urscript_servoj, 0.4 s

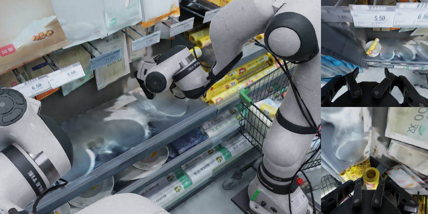R joints 15 -1 3 -140 -88 129 8, 567 -292 262, 61 -62 -50, 68 8 73, 48. L joints 9 -64 3 -163 -3 128 10, 353 361 412, 51 1 -86, 2 -100 -1, 89. Camera -264 384 1052, 58 -45 -68, -61 -79 0
servoj([0.2554, -0.0191, 0.0495, -2.4445, -1.5355, 2.2597, 0.1309]) # right
rq_move(118) # right
servoj([0.1562, -1.1241, 0.0514, -2.8384, -0.0459, 2.2408, 0.1772]) # left
rq_move(2) # left

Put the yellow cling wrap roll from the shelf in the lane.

servoj([0.2442, -0.0350, 0.0396, -2.4533, -1.5509, 2.2572, 0.1582]) # right
rq_move(233) # right
